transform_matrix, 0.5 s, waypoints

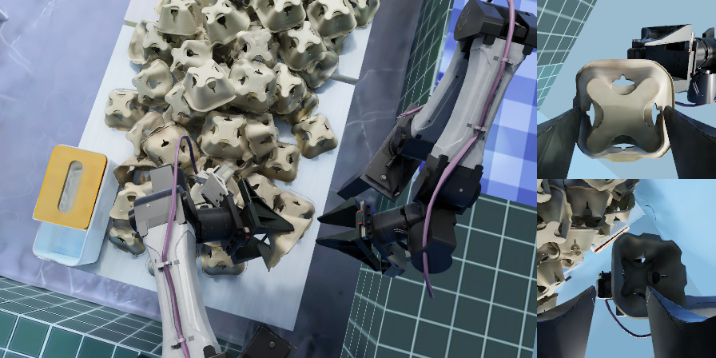R 56 -25 185, 52 67 -53, -35 73 58, 48. L 125 36 202, -63 -59 -51, -5 -62 78, 78. Camera 125 58 919, 10 -14 -99, -82 -58 0
right matrix: -0.778 -0.349 0.523 0.056 0.122 0.732 0.670 -0.025 -0.617 0.585 -0.527 0.185; gripper: 0.048
left matrix: 0.774 -0.051 -0.632 0.125 -0.520 -0.620 -0.587 0.036 -0.362 0.783 -0.506 0.202; gripper: 0.078

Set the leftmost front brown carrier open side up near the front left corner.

right matrix: -0.758 -0.412 0.505 0.099 0.068 0.721 0.690 0.001 -0.649 0.558 -0.518 0.175; gripper: 0.049
left matrix: 0.774 -0.051 -0.632 0.125 -0.520 -0.621 -0.587 0.036 -0.362 0.782 -0.507 0.202; gripper: 0.038
